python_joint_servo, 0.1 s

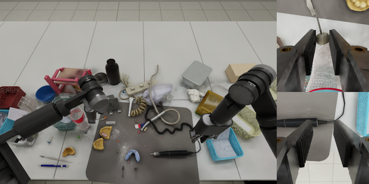R joints -42 57 60 -102 56 125 39, 451 -353 144, 0 -1 -100, 0 -100 1, 27. L joints -141 -108 150 -50 -26 99 33, 582 112 54, 7 18 -98, -100 -2 -7, 18. Camera 254 -114 771, 57 0 -82, 0 -100 0
right.servo_j([-0.732, 0.992, 1.044, -1.772, 0.979, 2.175, 0.676])
right.gripper.move(0.027)
left.servo_j([-2.460, -1.892, 2.626, -0.875, -0.458, 1.735, 0.570])
left.gripper.move(0.018)

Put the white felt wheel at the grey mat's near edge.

right.gripper.move(0.030)
left.servo_j([-2.441, -1.881, 2.625, -0.933, -0.456, 1.767, 0.515])
left.gripper.move(0.013)
